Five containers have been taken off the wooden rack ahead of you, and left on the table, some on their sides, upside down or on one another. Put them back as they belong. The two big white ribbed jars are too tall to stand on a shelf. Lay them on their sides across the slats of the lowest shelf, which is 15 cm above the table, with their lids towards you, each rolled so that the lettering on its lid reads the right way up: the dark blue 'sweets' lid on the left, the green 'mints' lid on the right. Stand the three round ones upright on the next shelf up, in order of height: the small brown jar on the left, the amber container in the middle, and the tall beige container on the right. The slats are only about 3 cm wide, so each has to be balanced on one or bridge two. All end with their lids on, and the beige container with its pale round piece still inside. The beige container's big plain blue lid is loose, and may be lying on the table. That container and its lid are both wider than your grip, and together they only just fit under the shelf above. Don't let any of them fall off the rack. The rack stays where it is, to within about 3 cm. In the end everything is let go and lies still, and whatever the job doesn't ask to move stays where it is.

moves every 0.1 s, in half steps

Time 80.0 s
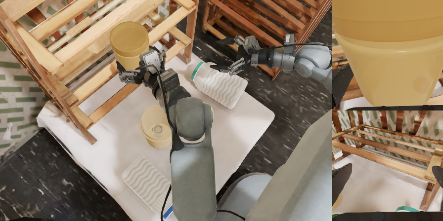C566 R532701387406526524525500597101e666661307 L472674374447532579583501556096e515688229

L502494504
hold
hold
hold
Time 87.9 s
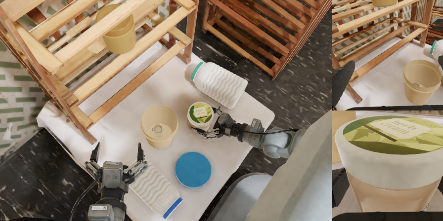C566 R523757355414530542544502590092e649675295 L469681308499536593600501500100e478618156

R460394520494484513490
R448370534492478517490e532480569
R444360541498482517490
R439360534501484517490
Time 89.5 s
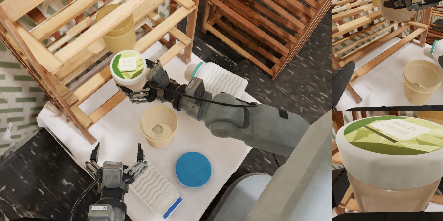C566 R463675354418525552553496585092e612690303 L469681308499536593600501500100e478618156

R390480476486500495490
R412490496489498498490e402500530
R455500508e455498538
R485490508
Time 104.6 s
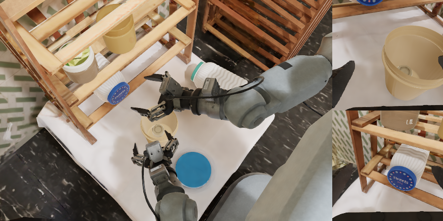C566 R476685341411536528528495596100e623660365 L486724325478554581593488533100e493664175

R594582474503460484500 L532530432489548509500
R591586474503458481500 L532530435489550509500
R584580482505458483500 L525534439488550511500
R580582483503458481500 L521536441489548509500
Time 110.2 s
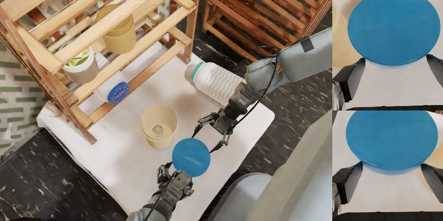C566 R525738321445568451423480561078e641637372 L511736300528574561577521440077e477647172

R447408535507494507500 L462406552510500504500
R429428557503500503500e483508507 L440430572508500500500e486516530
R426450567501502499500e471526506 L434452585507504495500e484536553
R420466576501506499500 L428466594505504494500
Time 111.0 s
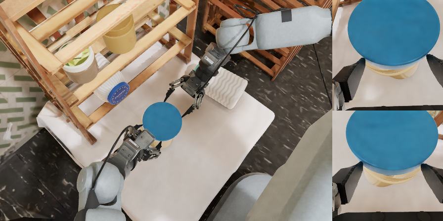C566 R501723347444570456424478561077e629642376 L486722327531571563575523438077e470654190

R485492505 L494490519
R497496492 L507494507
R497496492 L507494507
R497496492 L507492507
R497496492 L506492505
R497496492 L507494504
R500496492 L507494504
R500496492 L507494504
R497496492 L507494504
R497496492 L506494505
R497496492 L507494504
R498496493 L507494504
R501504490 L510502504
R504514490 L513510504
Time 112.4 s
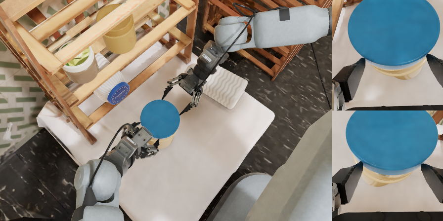C566 R500723348444570456424478562077e628642376 L485722328531571564575523438077e469654192

R500522492 L509518505
R497524494499500499500 L505522507
R490516499497500497500 L499514513500500497500
R486508504 L497506516498500496500
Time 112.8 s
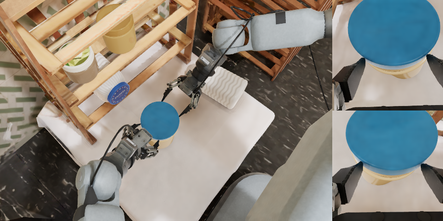C566 R499727349444570456424479562077e626644375 L485727329531571563575522438077e470656194

R489506501493500493500 L496502513495500490500
R493506496488500489500 L502502510491500486500
R493508496487500488500 L500504508491500486500
R493508496487500488500 L502504510491500486500
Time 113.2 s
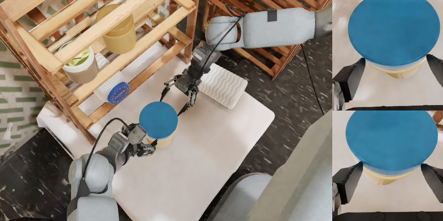C566 R499729349450571451423490563077e621646376 L484728329538572558577511437077e468657199

R493508496488500486500 L502508510491500486500
R494508497488500486500 L502506510491500486500
R495510493491500492500 L502508507494500489500
R497514492494500497500 L506512505497500494500
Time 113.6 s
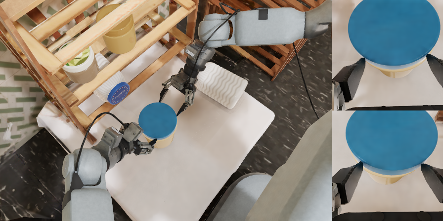C566 R498731350455572447423499564077e617648376 L483730330543573553577501436077e468657203

R500510492 L507506504
R500502492 L507500504
R498498490 L507500504
R498498490 L507500504
R498498490 L504500504
R498498490 L504500504
R498498490 L506498503
R498498490 L506498503
R498498490 L506500503
R498498490 L506500503
R498498490 L506498503
R498498490 L504498504
R498498490 L504500504
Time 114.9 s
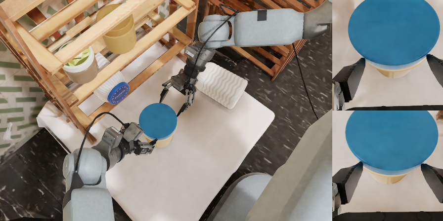C566 R499732350455572446423500564077e616649376 L484731330543573553577500436077e468658204

R498498490497500500523 L506500503501500499523
R498498490497500500523 L506498503501500499523
R498498493499500499516 L506498503501500499517
R503502508 L498504496500500500505
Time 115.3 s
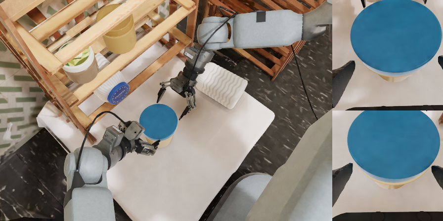C566 R498732347456570444423501563100e616649376 L485730331544572554577501436100e468658204

R503502508 L497506494
R502502507 L497504497
R500502506 L497502497
R514480521 L485480481
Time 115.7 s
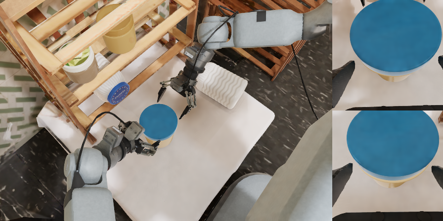C566 R499732348456571445423502563100e616648376 L485730330545572554577500436100e468657203

R527458535 L471458466
R531446544 L463446464
R525446538 L466444469
R512468519 L479466484
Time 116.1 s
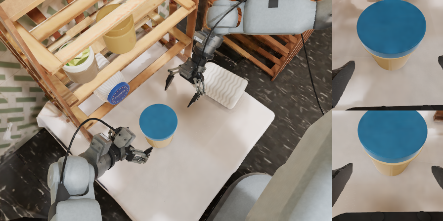C566 R505723356456571445423502564100e622643378 L479722323544572554577500436100e466652197

R500486506 L490484499
R498494496 L500494503
R497496497 L500496503
L500496503
L500496503
L500496503
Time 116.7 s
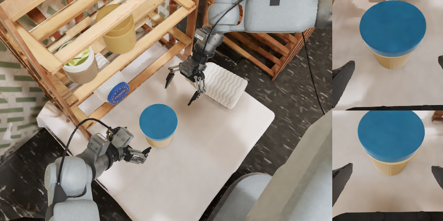C566 R505722356456571445423501564100e622642378 L478721323544572554577501436100e466652196

hold
hold
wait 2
R508518488497508506500
R513538477496518510500
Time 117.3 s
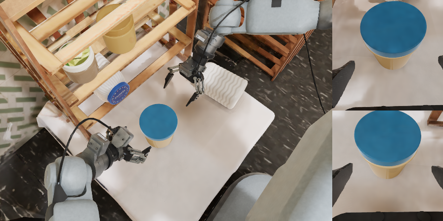C566 R504723355451569447426499567100e625643377 L478720323544572554577501436100e466652196

R528558472491528510500
R527554470489534515500
R530560473489538515500
R528558472488538516500
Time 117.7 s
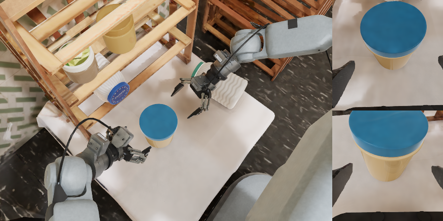C566 R507734350430558458446496584100e637644371 L478720323544572554577501436100e466652196

R525562472487538515500
R523566475487538515500
R514576472488536516500
R510586471488536513500
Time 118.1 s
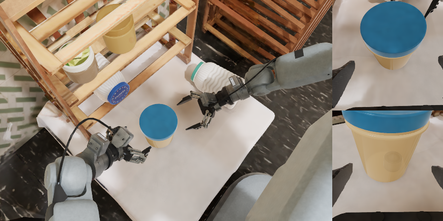C566 R508745346413544476472498596100e641652362 L478720323544572554577501436100e466652196

R502584474492524506500e495572437
R496576478496514502500e486564447
R493538502500508503500
R503516506
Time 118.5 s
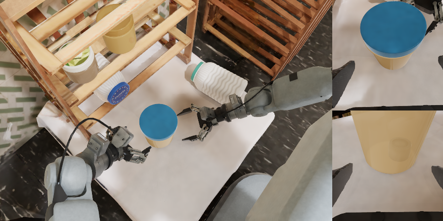C566 R507757342410540483481500598100e640663353 L478720323544572554577501436100e466652196

R506506505
hold
hold
hold
R473514494
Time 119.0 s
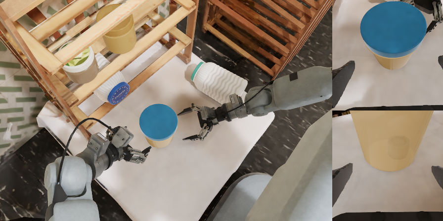C566 R507758343410541483481500598100e639663353 L478720323544572554577501436100e466652196

R444526487
R435526482
R446528489
R457526494
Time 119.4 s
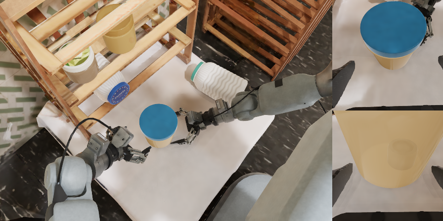C566 R495762340410540483481500598100e630670350 L478720323544572554577501436100e466652196

R464520492
R483512495499500499460
R496504499499500499460
R501504499499500499460
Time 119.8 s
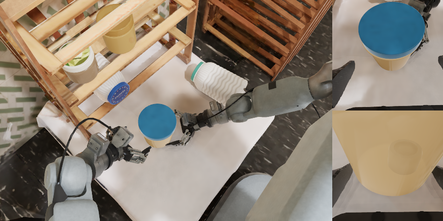C566 R491764339410540482481500598099e627673349 L478720323544572554577501436100e466652196

R501504499499500499460
R501504499500500500460
hold
hold
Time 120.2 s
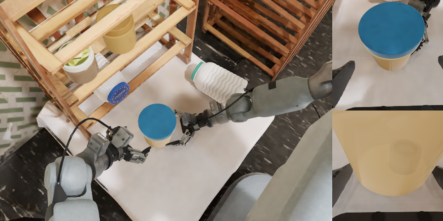C566 R491764339410540482481500598099e628672350 L478720323544572554577501436100e466652196

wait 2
R508472510501504499490
R514440518
R524400533499510501490
R523374543497516506490
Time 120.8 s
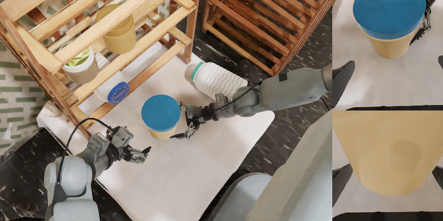C566 R497753346410543489488500599099e636664354 L478720323544572554577501436100e466652196

R532368542499518507490
R536372543500522506490
R539376546499524504490e569420514
R539376546499522504490e562416512
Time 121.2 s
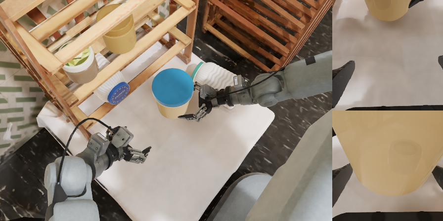C566 R506731357410543505505500600099e650648359 L478720323544572554577501436100e466652196

R539378552499524504490
R540378555500526503490
R539382552502526504490
R537382552500524506490
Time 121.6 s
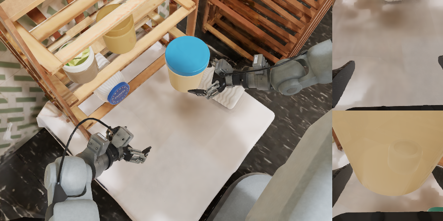C566 R516709372413542524526500596099e657626365 L478720323544572554577501436100e466652196

R535388556499526504490
R533386559500526503490
R524390560500524503490
R516396563501524501490
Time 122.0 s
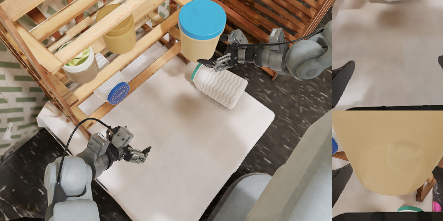C566 R525689387420542542547500588099e653599372 L478720323544572554577501436100e466652196

R493422556500518503490
R471440544502510504490
R477466525502504504490
R486478506
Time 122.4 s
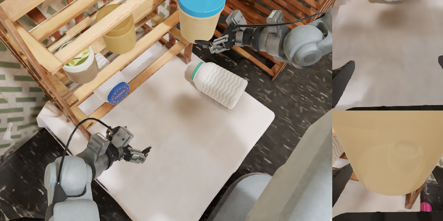C566 R522681395423542548553500585099e650592373 L478720323544572554577501436100e466652196

R494490497
R494490497e494494503
R494490497
R493492496
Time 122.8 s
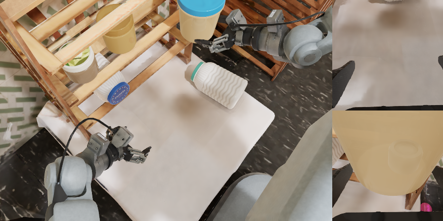C566 R522680395423541548553500585099e650592373 L478720323544572554577501436100e466652196

R496494496
R497494497
R499496499
hold
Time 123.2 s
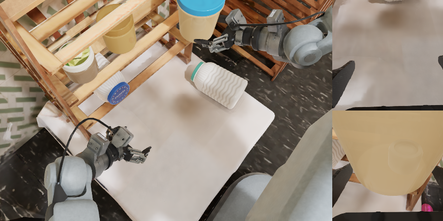C566 R522680395422541548553500585099e650592373 L478720323544572554577501436100e466652196

hold
hold
hold
R479500508
R458500519503500500490
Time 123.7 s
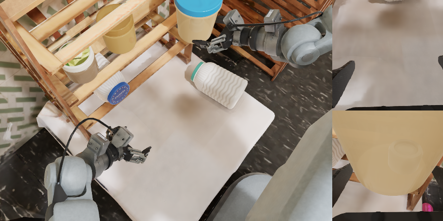C566 R519681395423542548552500585099e651595373 L478720323544572554577501436100e466652196

R451496531
R451494536
R500500500500500500490
R500500500
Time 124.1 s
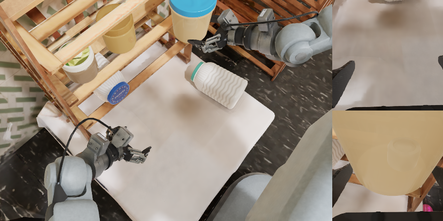C566 R517681396423542547552499585099e654603371 L478720323544572554577501436100e466652196

R497496506
R502498504
hold
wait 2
R502498504500502503490
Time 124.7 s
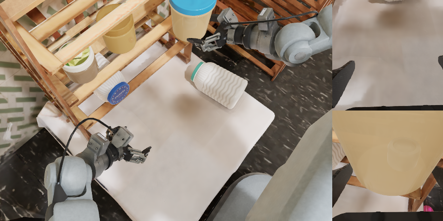C566 R516680397422541548552500585099e654604371 L478720323544572554577501436100e466652196

R502494507
R496498510
R489502512
R482498514
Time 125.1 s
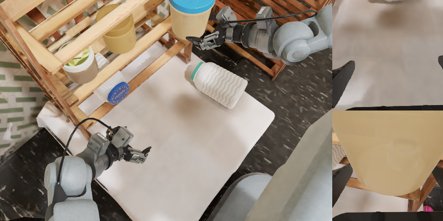C566 R515681398423541548553500585099e655607371 L478720323544572554577501436100e466652196

R479494514
R479494514
R482494514
R475496518
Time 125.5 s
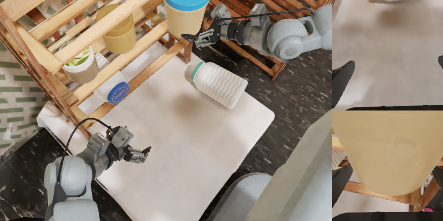C566 R512680401423541548553500585099e656617368 L478720323544572554577501436100e466652196

R470496521
R467496524
R467498524
R467498521
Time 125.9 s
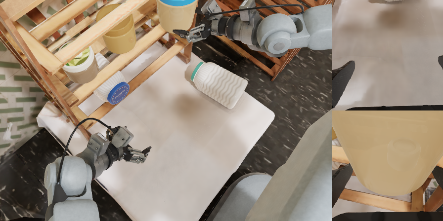C566 R505680405423541548553500585099e654629366 L478720323544572554577501436100e466652196

R467498521
R467500521
R469500523
R467500521
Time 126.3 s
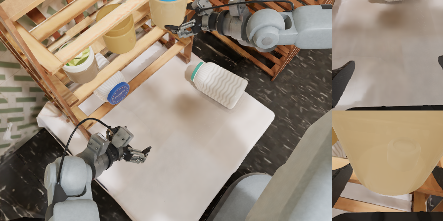C566 R499680409423541548553500585099e649638366 L478720323544572554577501436100e466652196

R467498521
R467500521
R467500521e470538497
R475504515e477532495
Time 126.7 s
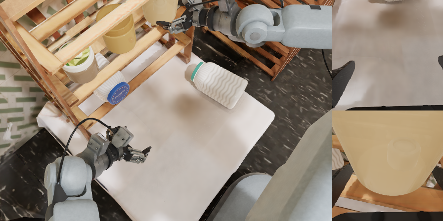C566 R493681413422541548553500585099e643645366 L478720323544572554577501436100e466652196

R485506511
R493504507
R497504500
R499504499
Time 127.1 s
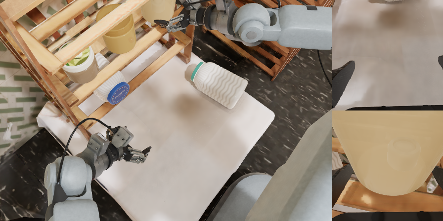C566 R491681414422540549553500585099e641647366 L478720323544572554577501436100e466652196

R500502497
R500502497
R498504496
R500504497
R500502497
hold
R499502499501500501514
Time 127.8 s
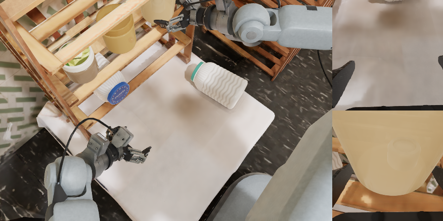C566 R491681414422540549553500585099e641647366 L478720323544572554577501436100e466652196

hold
hold
hold
hold
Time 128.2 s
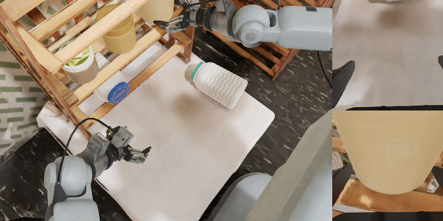C566 R491681414422540549553500585100e642647366 L478720323544572554577501436100e466652196

hold
R522500488
R544500472
R557500460
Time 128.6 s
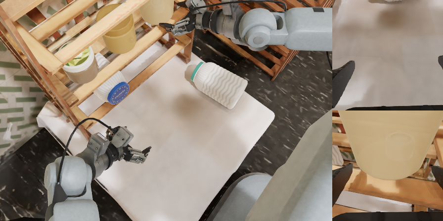C566 R497681411422539549553500584100e647642365 L478720323544572554577501436100e466652196

R561500456
R556500459
R549502461
R527500476
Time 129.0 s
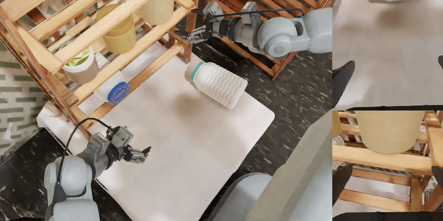C566 R507681404422539549553500585100e655629365 L478720323544572554577501436100e466652196

R508502488
hold
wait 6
R519526493494500492500
R537552485488500486500
